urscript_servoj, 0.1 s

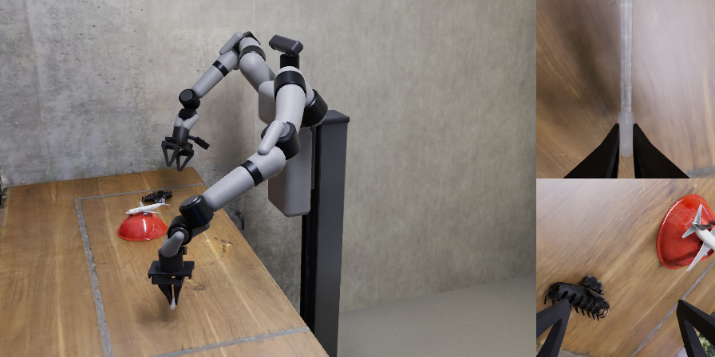R joints -54 104 -76 -121 -39 -30 -14, 337 -296 148, 32 38 -87, 57 66 49, 85. L joints -50 52 -53 -54 -24 -31 -62, 512 422 52, -1 -1 -100, -92 39 0, 10. Torso joints 706. Base. Camera 767 1704 836, -34 -88 -34, -93 36 0
servoj([-0.9392, 1.8068, -1.3349, -2.1080, -0.6787, -0.5258, -0.2395]) # right
rq_move(14) # right
servoj([-0.8792, 0.9055, -0.9209, -0.9510, -0.4242, -0.5440, -1.0894]) # left
rq_move(227) # left
set_torso([0.706])
set_base([0.000, 0.000, 0.0000])

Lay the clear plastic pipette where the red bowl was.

rq_move(13) # right
servoj([-0.9086, 0.9261, -0.9285, -0.9673, -0.4103, -0.5382, -1.0974]) # left
rq_move(242) # left
set_base([0.000, 0.000, -0.0004])
